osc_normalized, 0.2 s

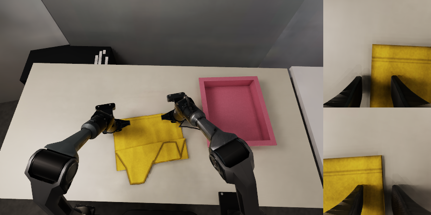R 425 -72 17, 20 4 -98, 19 -98 0, 32. L 367 223 17, 21 6 -98, 21 -98 -2, 33. Camera 62 -5 887, 43 1 -90, 3 -100 0

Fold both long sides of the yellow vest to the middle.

[-0.026, -0.011, -0.027, -0.025, 0.024, -0.001, 1.00, -0.006, 0.000, -0.022, 0.001, 0.001, -0.011, 1.00]
